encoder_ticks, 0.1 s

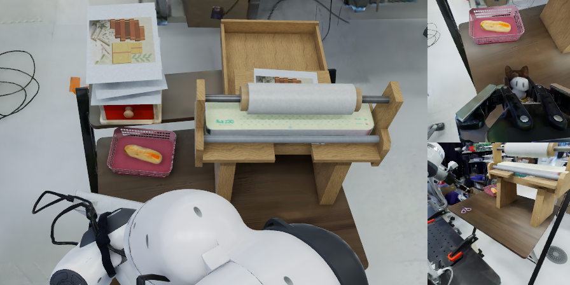R joints 25 38 9 -115 -100 145 -46, 565 301 95, 65 -16 -75, -21 -98 2, 33. Camera 136 190 1093, 54 -7 -84, -4 -100 6
2331,2486,2148,736,910,3703,1523,33

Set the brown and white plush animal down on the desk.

2346,2586,2138,818,849,3693,1577,0
